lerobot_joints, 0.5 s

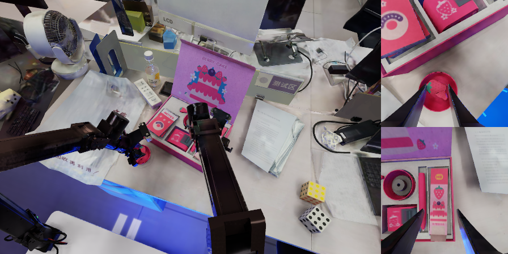R joints 27 119 103 -51 19 39, 463 -130 117, 45 -13 -88, -27 -96 0, 59. L joints -21 101 63 -23 11 23, 370 125 51, 33 -34 -88, -72 -69 0, 37. Camera 119 -162 756, 50 16 -85, 31 -95 0
{"right_j1.pos": 26.6, "right_j2.pos": 119.0, "right_j3.pos": 103.2, "right_j4.pos": -50.9, "right_j5.pos": 19.0, "right_j6.pos": 39.5, "right_grip.pos": 67, "left_j1.pos": -20.8, "left_j2.pos": 101.5, "left_j3.pos": 62.7, "left_j4.pos": -23.0, "left_j5.pos": 10.9, "left_j6.pos": 22.9, "left_grip.pos": 43}

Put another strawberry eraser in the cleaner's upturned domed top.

{"right_j1.pos": 26.6, "right_j2.pos": 119.0, "right_j3.pos": 103.2, "right_j4.pos": -50.9, "right_j5.pos": 19.0, "right_j6.pos": 39.5, "right_grip.pos": 66, "left_j1.pos": -20.8, "left_j2.pos": 103.9, "left_j3.pos": 60.9, "left_j4.pos": -18.9, "left_j5.pos": 10.8, "left_j6.pos": 22.6, "left_grip.pos": 31}
